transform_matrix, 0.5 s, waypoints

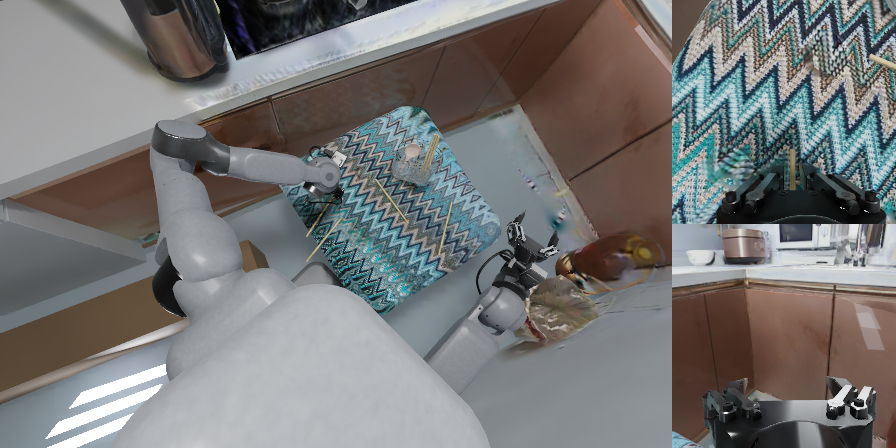R 657 -198 274, 95 14 -27, 15 -99 0, 88. L 393 312 11, 20 5 -98, 23 -97 0, 16. Camera 100 9 1148, 19 19 -96, 71 -71 0
right matrix: 0.266 0.149 0.952 0.657 0.041 -0.989 0.143 -0.198 0.963 0.001 -0.270 0.274; gripper: 0.088
left matrix: 0.953 0.229 0.199 0.393 0.223 -0.974 0.051 0.312 0.205 -0.004 -0.979 0.011; gripper: 0.016

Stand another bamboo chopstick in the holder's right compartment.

left matrix: 0.953 0.226 0.199 0.391 0.221 -0.974 0.050 0.311 0.205 -0.004 -0.979 0.011; gripper: 0.000
